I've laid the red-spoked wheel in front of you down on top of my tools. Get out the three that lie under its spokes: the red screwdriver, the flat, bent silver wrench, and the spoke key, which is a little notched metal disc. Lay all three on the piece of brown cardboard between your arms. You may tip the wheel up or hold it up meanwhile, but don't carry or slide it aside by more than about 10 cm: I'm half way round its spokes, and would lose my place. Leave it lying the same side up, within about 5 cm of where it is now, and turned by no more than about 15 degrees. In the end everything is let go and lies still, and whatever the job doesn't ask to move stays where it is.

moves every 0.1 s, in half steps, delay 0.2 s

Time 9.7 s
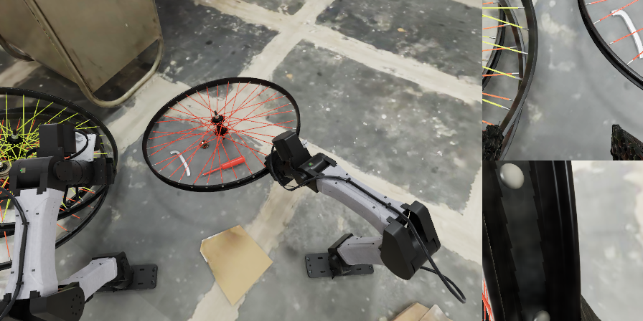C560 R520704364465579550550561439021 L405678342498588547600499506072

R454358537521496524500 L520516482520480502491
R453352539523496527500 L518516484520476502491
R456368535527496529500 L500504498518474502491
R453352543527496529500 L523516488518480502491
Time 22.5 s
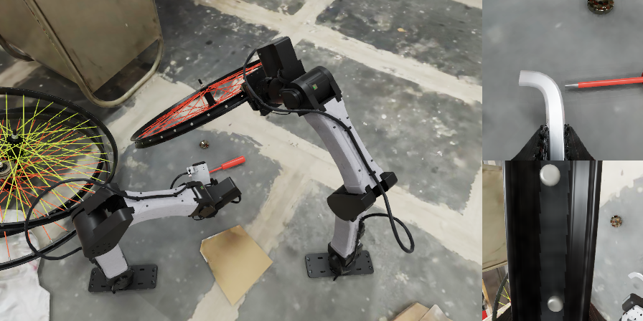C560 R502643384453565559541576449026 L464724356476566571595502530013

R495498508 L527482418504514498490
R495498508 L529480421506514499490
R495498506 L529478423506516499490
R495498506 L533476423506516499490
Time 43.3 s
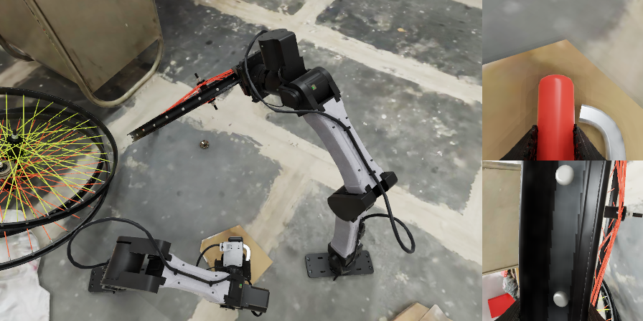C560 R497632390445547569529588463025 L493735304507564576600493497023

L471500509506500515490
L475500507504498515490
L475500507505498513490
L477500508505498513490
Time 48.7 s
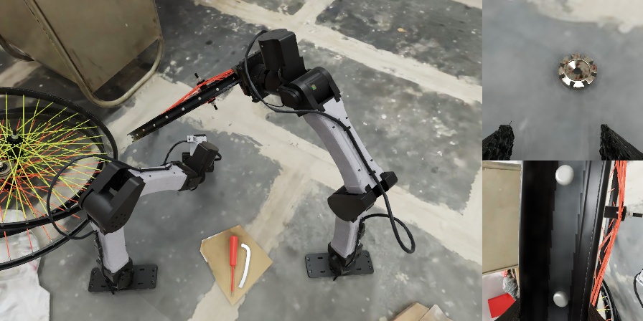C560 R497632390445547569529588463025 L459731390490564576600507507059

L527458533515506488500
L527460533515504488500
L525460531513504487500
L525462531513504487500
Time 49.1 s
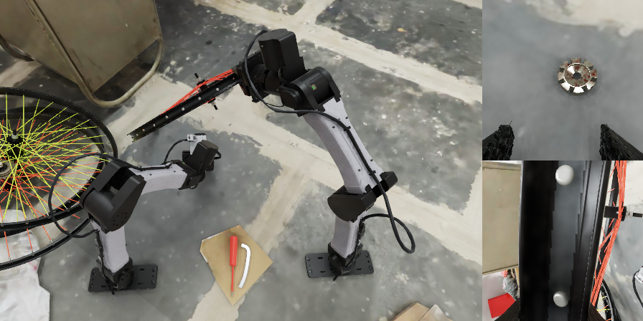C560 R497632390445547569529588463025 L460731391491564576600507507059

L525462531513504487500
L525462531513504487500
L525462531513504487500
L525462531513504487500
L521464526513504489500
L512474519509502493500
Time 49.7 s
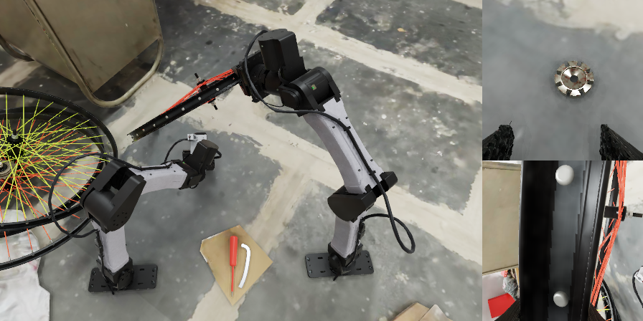C560 R497632390445547569529588463025 L461730392492563577600505506059

L505486511504502496500
L503490506
L504492504
L504492504
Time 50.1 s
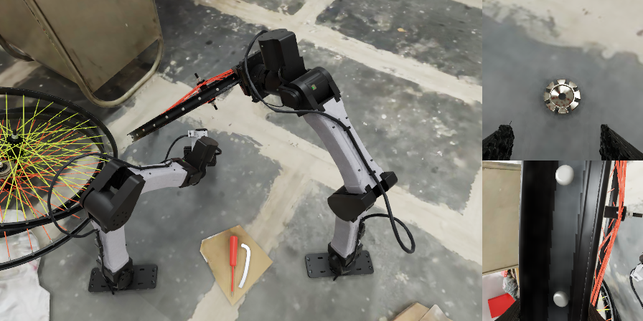C560 R497632390445547569529588463025 L462727394495561579600502505059

L504492504
L504492504
L504492504
L502492502
L502494502
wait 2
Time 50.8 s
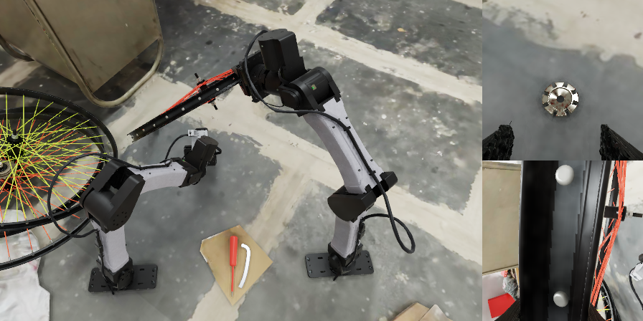C560 R497632390445547569529588463025 L463726395495560580600501505059

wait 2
L500508514
L499518528
L499532544
L499546548
L501548546
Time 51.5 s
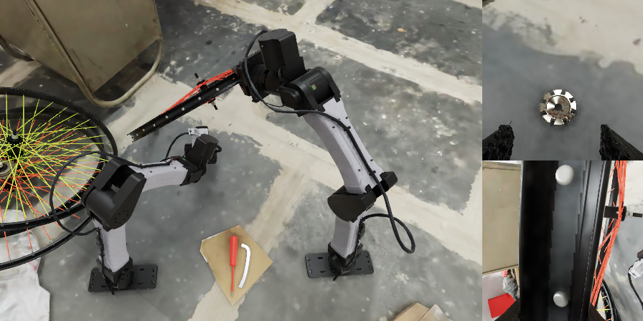C560 R497632390445547569529588463025 L463727398496560580600501505059

L504544541
L505536529
L504534521
L503530510
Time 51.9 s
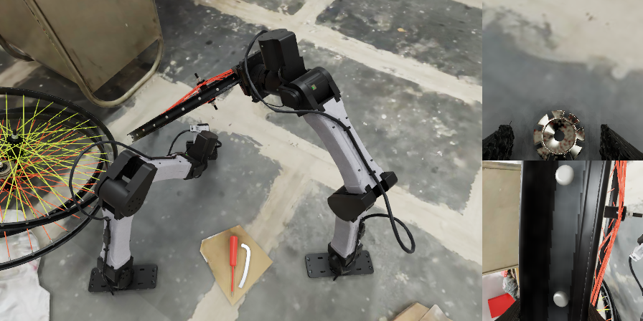C560 R497632390445547569529588463025 L462734405495560580600501506059

L503526506
L502520500
L498520496
L497520494
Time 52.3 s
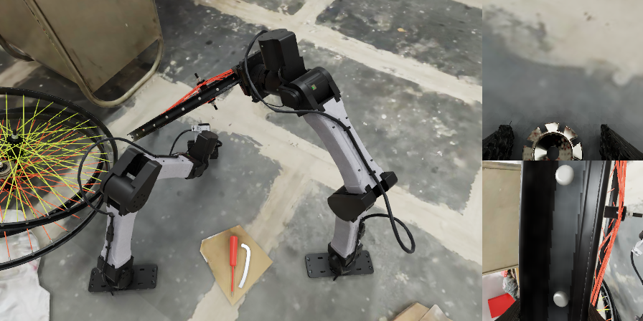C560 R497632390445547569529588463025 L463737407496559581600500505059

L497520494
L497520494496500502460
L497520494496500502460
L497520494496500502460
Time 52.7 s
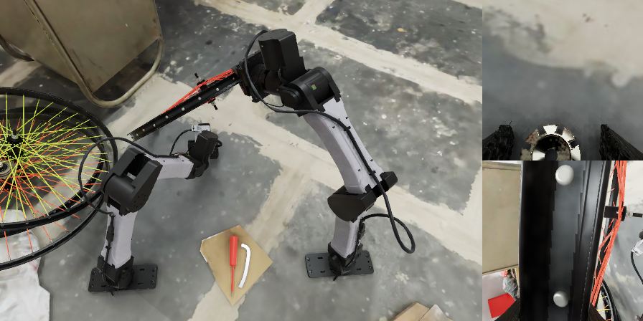C560 R497632390445547569529588463025 L463737408496559581600500505050

L497520492496500502465
L497520492496500502465
L497520492496500502465
L497500474494500501490
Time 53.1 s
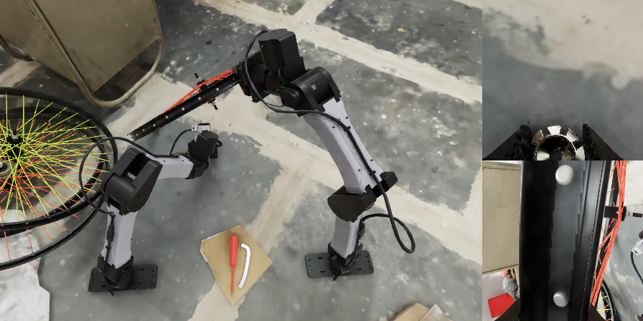C560 R497632390445547569529588463025 L463737408496558581600499505036

L497480455494500503490
L499460434494500503490
L497440417494500503490
L501426418
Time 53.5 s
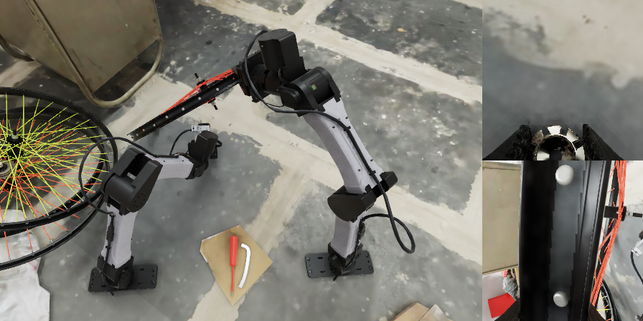C560 R497632390445547569529588463025 L463737407496559581600500505037

L499428413502504500490
L492446407500506502490
L489464396498510504490
L490474422498506504490
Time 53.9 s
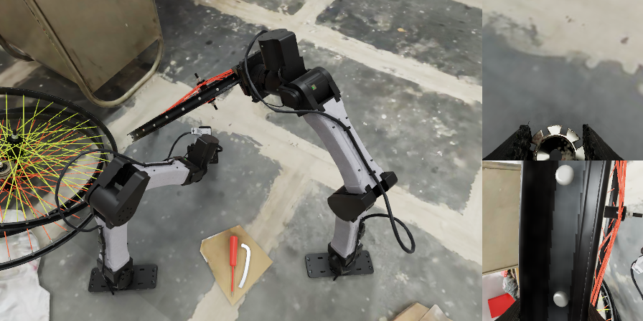C560 R497632390445547569529588463025 L466727396501559581600499500037

L496480423500510504490
L497486415500514504490
L501490398500522504490
L503484422502518500490
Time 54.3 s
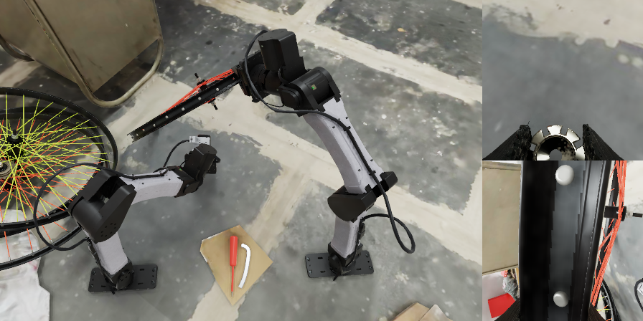C560 R497632390445547569529588463025 L466724385505560580600500493037

R504506496 L508478426504520498490
R507512491 L511478423504522496490
R509518487 L514482405502528498490
R507514491 L514480427502522496490
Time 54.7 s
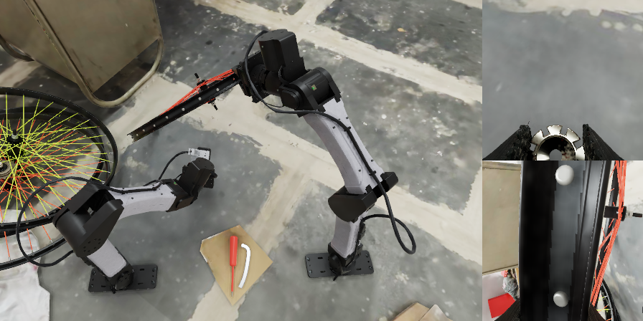C560 R497632390445547569529588463025 L466724373512561578599502484037

R511518489 L512482429502522496490
R514522485 L509490420502524498490
R519532478 L509494400502528500490
R512524483 L509490422502522498490
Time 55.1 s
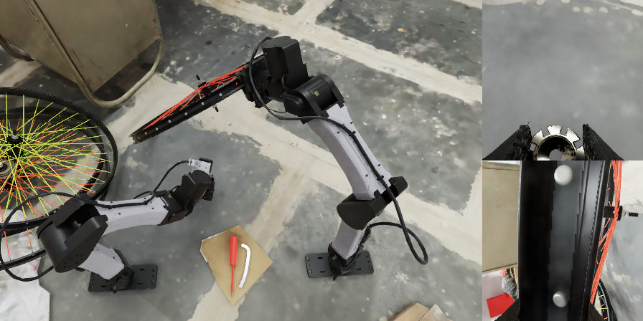C560 R499635388445547569529588463026 L469722362522561577596501472037

R512528483 L506490426500522498490
R514532483 L501498420500522500490
R521544476 L499504401498526504490
R514532483 L499506419498522504490
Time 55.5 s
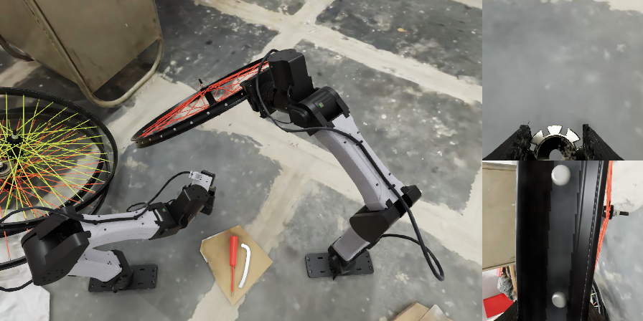C560 R502640384445548569530588462026 L472720351532559574592499460037

R509534487 L494506425497520506490
R509538489506500505500 L491512419497520506490
R514552481506500505500 L491512402497524506490
R509538489 L486512426497518506490
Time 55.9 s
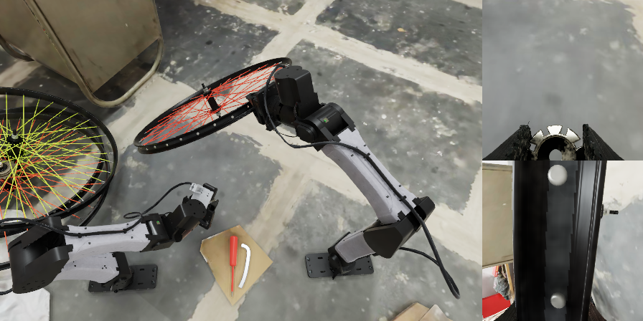C560 R506647379446548569530588462026 L476719339543558569586499448037

R507532493 L483512432497514506490
R505528494508500505500 L482514428499514506490
R507540487508498505500 L486514410499518506490
R505526492508498505500 L479514435499510506490
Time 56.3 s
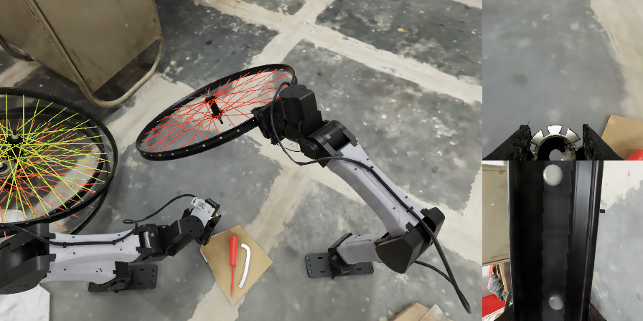C560 R509657375446549568530587462026 L479718324554558561576499435037

R505524494507500507500 L476524447501508506490
R503526494509498507500 L476538443501508506490
R505538490509498507500 L480546429501512506490
R507548489509498507500 L481558450502506502490
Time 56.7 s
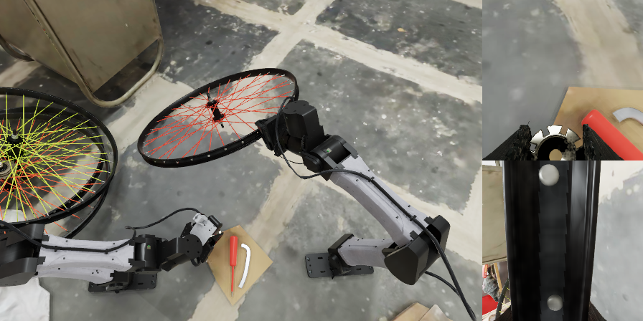C560 R512665372446550568531587461026 L480719314559559555568499427037

R507554489509498507500 L480570482
R503538494509498509500 L480568502504492498490
R500534496511498509500 L487550507503492494490
R498532498515498512500 L499530508504492486490
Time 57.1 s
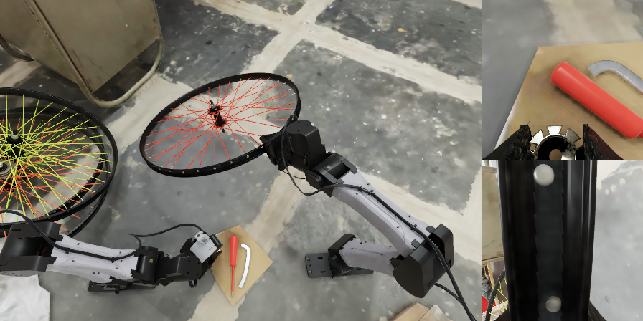C560 R516679368447551568531586460026 L479729305560563549562502421037

R498524500515498512500 L501520506504492486490
R496532500513498511500 L495510508503492488490
R494532503515498512500 L487502507503494492490
R491520507517498514500 L483502506502494496490
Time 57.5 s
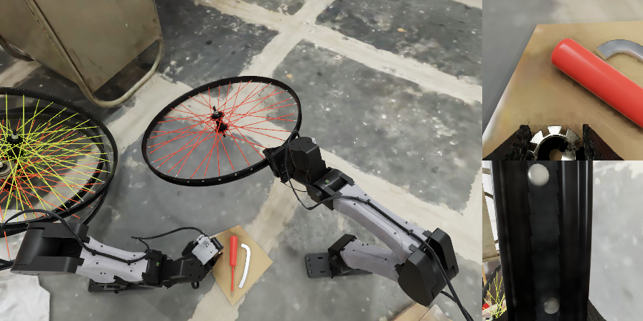C560 R518691365447551568532586460026 L480735305561562550562501422037

R491522507517498514500 L481504506502494498490
R489512511519498514500 L481504506502494498490
R487498513518498516500 L481504506502494498490
R484494514519498514500 L481506506502494500490
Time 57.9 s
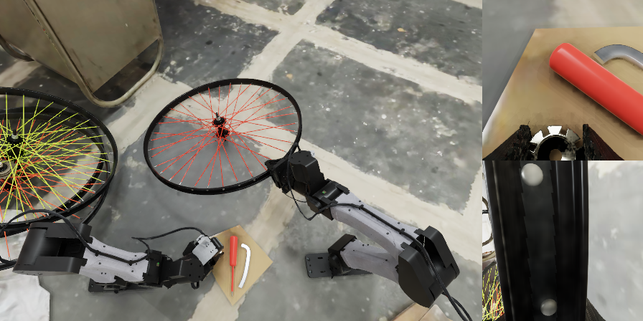C560 R520704362448553567532585459025 L480735305562560550563500422037

R484494514517498514500 L479506506
R484496516515498512500 L479506506
R484492516513498511500 L479506506
R484490516513498511500 L479506506
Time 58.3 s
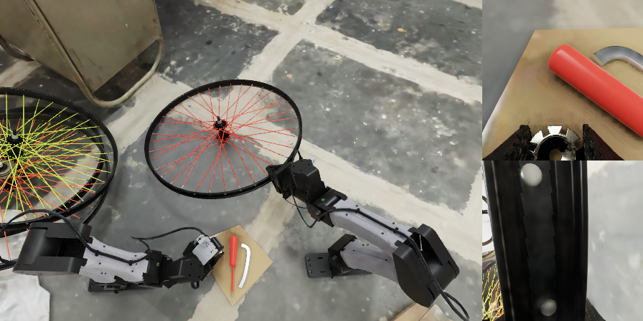C560 R521709361447550568531587461025 L480735305562560550563500422037

R482484516515498512500 L479506506
R482484516513498511500 L481504506
R482484518513498511500 L485502504
R486488517513498509500 L490504501
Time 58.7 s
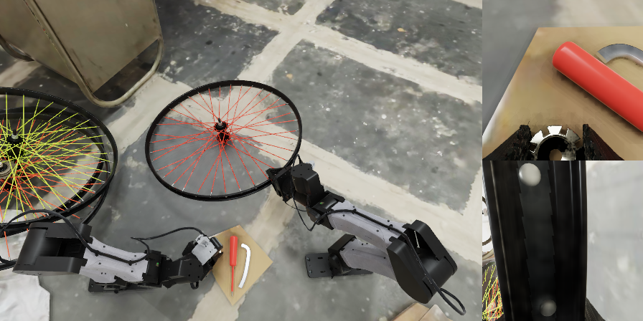C560 R522713361447549569531587461025 L479735305562560551564500423037

R486492515511498509500 L492502499
R487492511509498507500 L492502499
R487494511507498507500 L492504499
R489492509506498505500 L492504499
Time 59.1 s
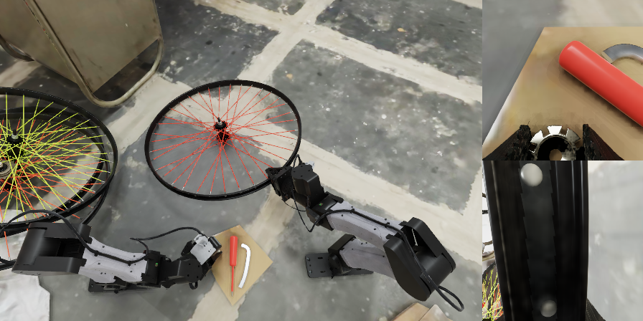C560 R521713361446546570528589464025 L479735306561560552565500424037

R491494509506498505500 L494502499
R489494509506498505500 L492504499
R489494509506498505500 L494504499
R489494509504498504500 L494502499
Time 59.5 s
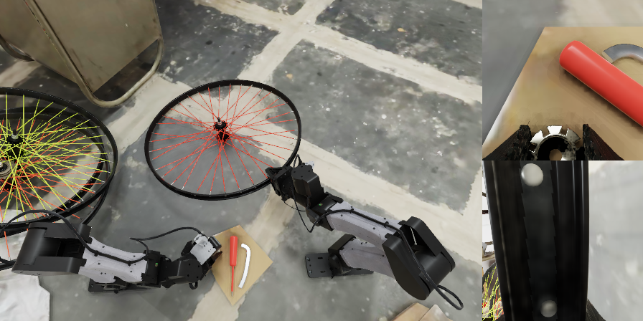C560 R521713362445545570528589464025 L479735306561560552565500424037

R491494509504498504500 L494502499
R489494509504498504500 L494502499
R489494509504498504500 L494502499
R489494507504496504500 L494502499
R489494509506498505500 L494502499
R489494507504496504500 L494502499
R489494507504498504500 L496504500
R489494507504498504500 L496504500
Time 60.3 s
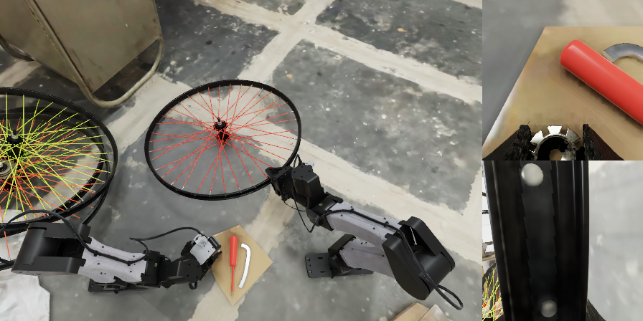C560 R521713362445545570528589464025 L478735306561559552565500424037

R489494507504498504500 L496502500
R489494509504498502500
R489494509506498503500
R491494507504498502500
R493494507
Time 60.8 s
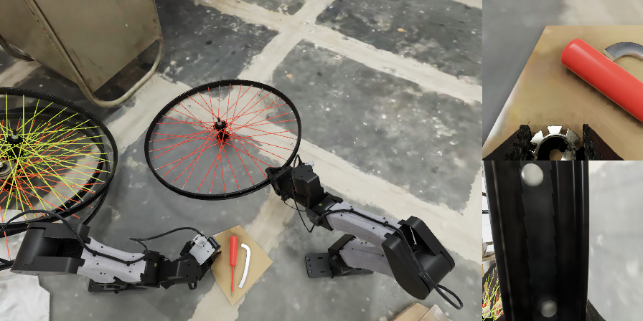C560 R521713362445545571527589464025 L478735306561559552565500424037

R493494507
R491494507
R491494507
R493494505
R493494505
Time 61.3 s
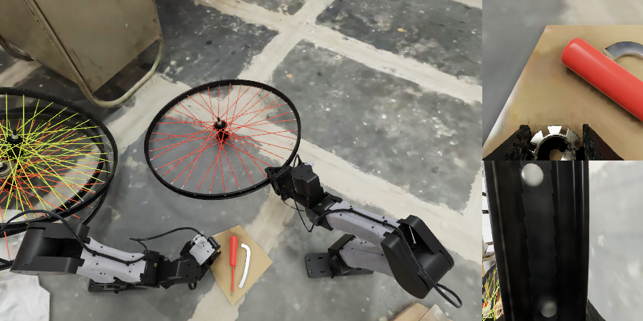C560 R520713362445545571527589465025 L478735306561560552565500424037

R493494505
R493494505 L500502500500500500516
R493494505 L500502500500500500516
R492494503 L500502500500500500515
R492494503
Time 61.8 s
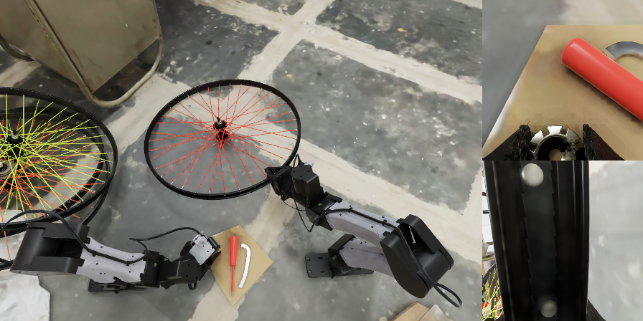C560 R520713362445545571527590465025 L478735306561560552565500424044

R494494503
R495494506
R496494504 L500476498
R494494503 L500448498
R494500499504496498500 L496420502
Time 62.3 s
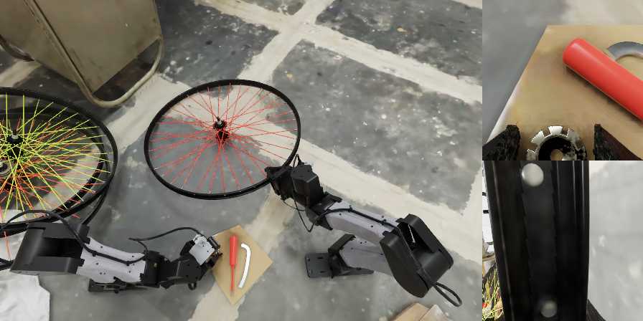C560 R520713362445544571527590465025 L478735306561560552565501424051

R494506497505496494500 L498402504498498500500
R494508495507498491500 L493412505497498506500
R495514491508496485500 L468432513494492513500
R494522485508496481500 L446444518492490517500
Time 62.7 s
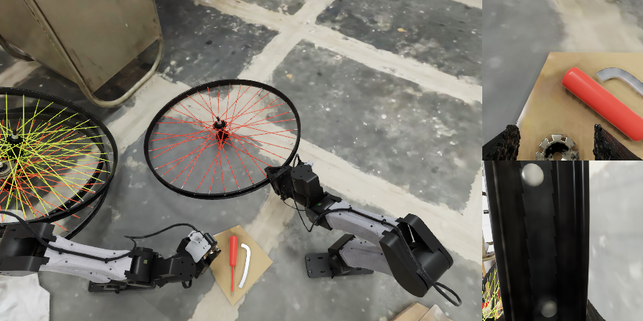C560 R520713362445544571527590465025 L477723306563557552565498424051

R496528485508496479500 L431444523490486517500
R500526486506496481500 L450458515491490513500
R502532484504496478500 L446464512489490513500
R502538482505496474500 L436468515486488515500
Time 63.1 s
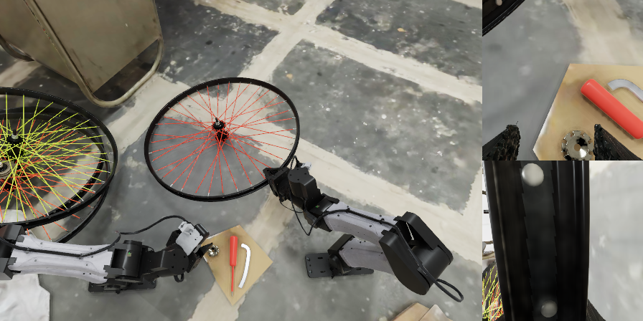C560 R519713361447543573530590469025 L471713309558560555569499428051

R501544476505494468500 L425454522485484512500
R504542480503494470500 L448456514487490507500
R510552479503494468500 L444464512487490509507
R513560477504494464500 L436468511485490510507
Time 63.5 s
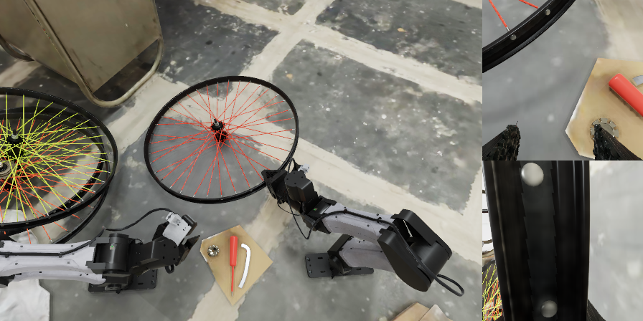C560 R518714360448543574533590471025 L462708312550565557575501434051

R515572475506494460500 L424456518483488510500
R517566478504496462500 L447460510487494505500
R526580479500498460500 L445460506487496507500
R532590479500500460500 L445464502487498511500
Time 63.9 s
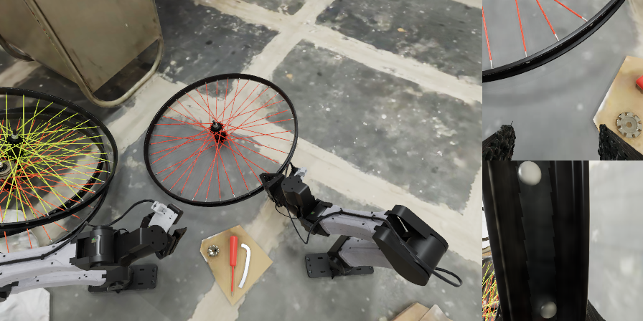C560 R516717358448543574536589474025 L451703317541570558582500442058

R536592480498500460500 L451464505487498509500
R544600481494502461500 L460464500489502505500
R548596483492504465500 L470470495492506503500
R550594485490504467500 L476470495492506501500
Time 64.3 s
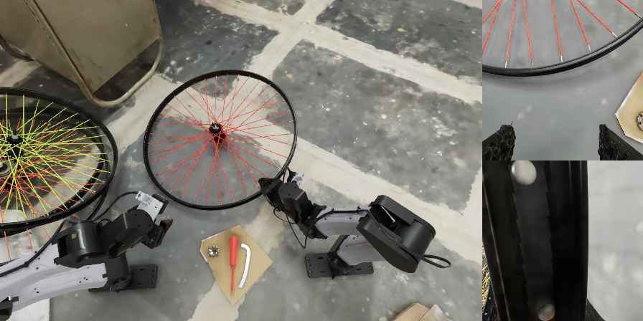C560 R516723357449543574539589476024 L442699320534574558586501449058

R550588487487506468506 L489472493496508498500
R548580487485504470500 L501476492496510496500
R550580487485506472500 L507478491498512496500
R550578485483504472500 L509478493499510494500
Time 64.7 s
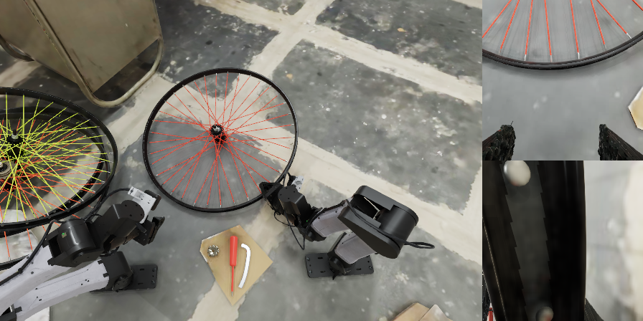C560 R517729356450545574541588475023 L437698320530577556587502451058

R548574483483504472500 L509476495501508494500
R548574483483504474500 L509476495501506494500
R546576481481504474506 L509474495501506492500
R548580481479506476500 L508474497501506492500
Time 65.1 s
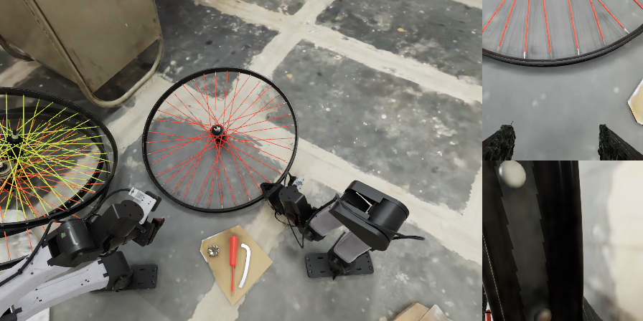C560 R518731357450546574540588473023 L437698320530578555586502449058

R547574479479506476500 L508474497501506492500
R545572479479506474500 L511474495501506492500
R545568477481506474500 L508474497501506492500
R545568477481506474500 L508474497501506492500
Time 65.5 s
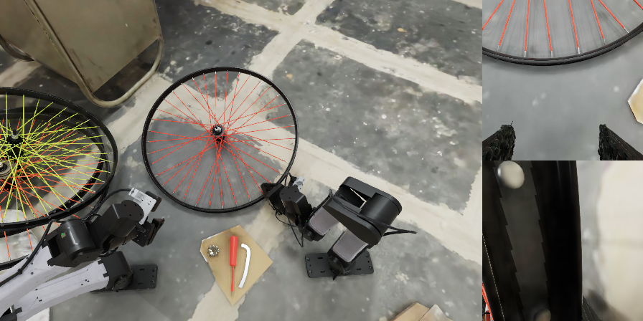C560 R518733358450546573540587473022 L437698319530578555586502449058

R545568477481504474500 L508474497501506492500
R545566477481506474500 L508474497501504492500
R545566477481506474500 L508474497501504492500
R545566477481506474500 L508474497503504492500
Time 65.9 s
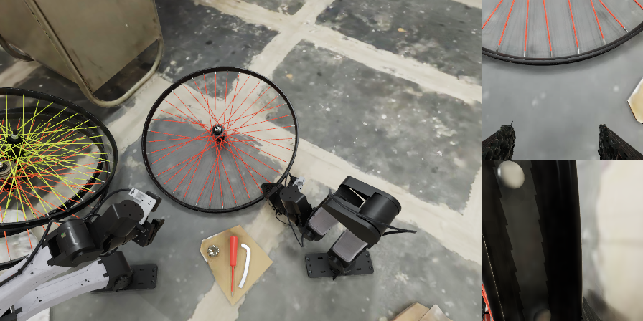C560 R518733358450546573540588473022 L437698319530578554586502449058

R545566477481506474500 L508474497503504492500
R545566477481506474500 L508474499503504492500
R545566477481506474500 L506474499503504492500
R543566477481504474500 L506474499503504492500
R543564477481504474500 L508474499503504492500
R539560478483504476500 L508474499501504492500
R535554478485502476500 L508474499501504492500
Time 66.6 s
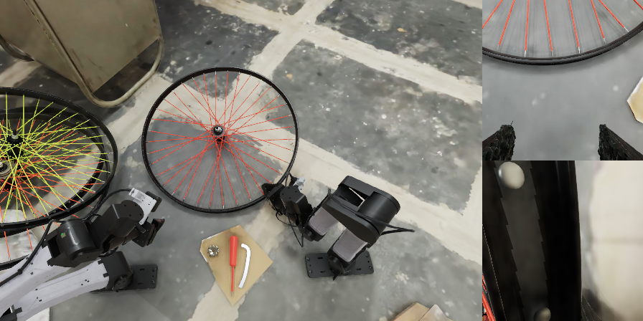C560 R519734358450547573540587471022 L437698319531578554586502449058

R535554478485502476500 L508474499501504492500
R535554478485502476500 L508474497501504492500
R535554478485502476500 L508474497501504492500
R535554478485502476500 L508474497501504492500
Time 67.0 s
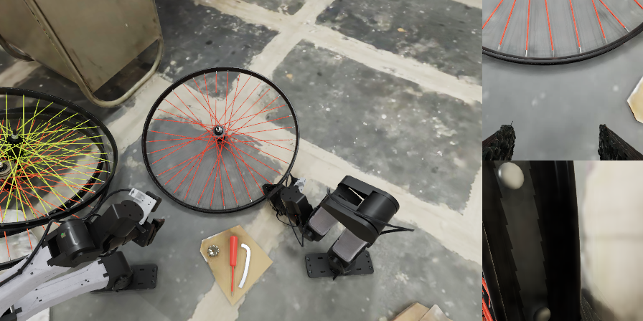C560 R519734357451547573540587471022 L437698319531578554586502449058

R535554478485502476500 L508474497503504492500
R535554478485502476500 L508474497503504492500
R532554479485502476500 L508478499501504494500
R532552479485502476500 L506482499501504494500
R532552479485502476500 L506482499501504494500
R532552479485502476500 L506484497501504494500
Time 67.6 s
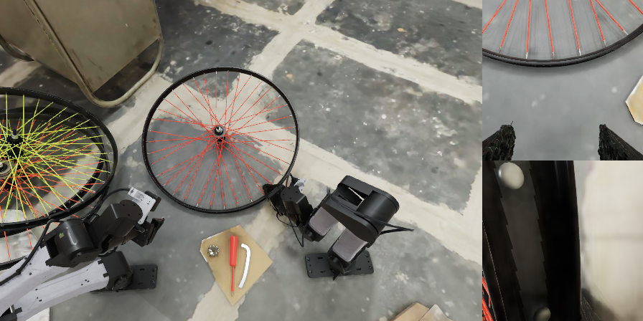C560 R520734357451547573540587471022 L437697319531578555586502449058

R532552479485502476500 L506484499501504494500
R532552479485502476516 L506484499501504494500
R532552479485502476516 L506484499501504494500
R532554479483502476511 L506484499501504494500
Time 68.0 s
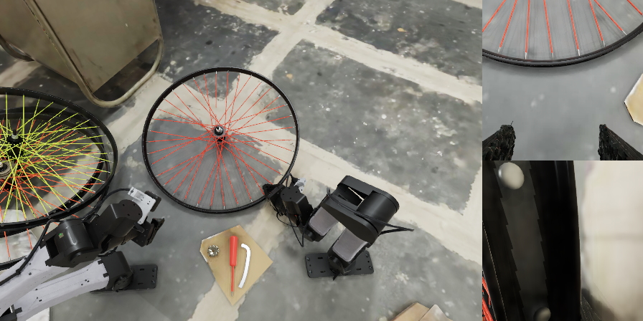C560 R519734357451547573540587471024 L438697319532578554586501448058

R535562476479504474500 L506484499501504494500
R535564476479504474500 L506486499
R535564476479504474500 L506488499
R531552477480504478505 L504486498
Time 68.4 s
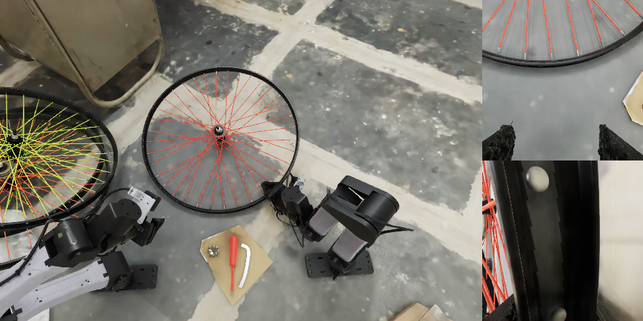C560 R519733358450545574539588474036 L438697319532578554585501448058

R526542479482502482505 L504486498
R520528482485502486509 L504488498
R512516483487500491507 L504488498
R510508481483498494510 L504488498
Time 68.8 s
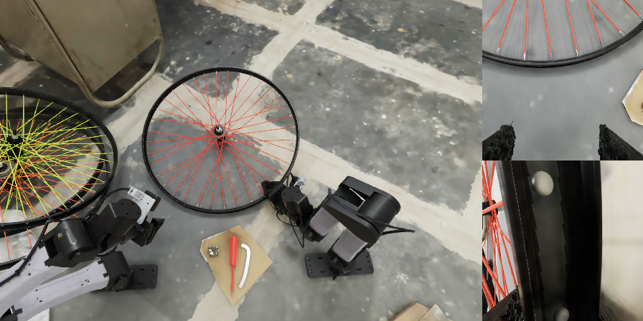C560 R519732358450544575539588474041 L438697319533578554585500448058

R510502479478496498507 L504488498
R513504473472492501508 L504488498
R512506467465488504505 L504488498
R511510455458482501500 L504488498
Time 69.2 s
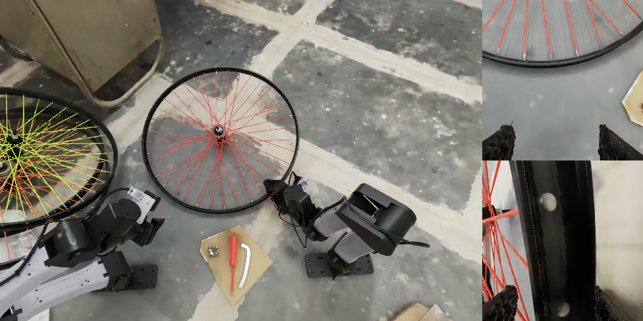C560 R522731358453547574540587471053 L438696319533578554585500448058

R512512443454480497500 L504488498
R516490431458478495500 L504492498
R518468428464478496500 L502496498
R509430435474482499500
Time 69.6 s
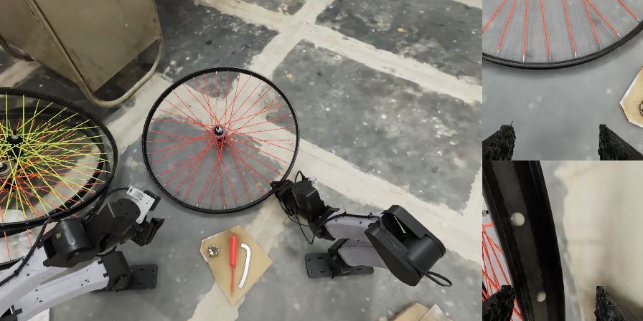C560 R528731354452557566541582460056 L438695319534577554585500447058

R500410444482484502500
R493408451484486502500
R493416455486488502500
R494450459486488500500
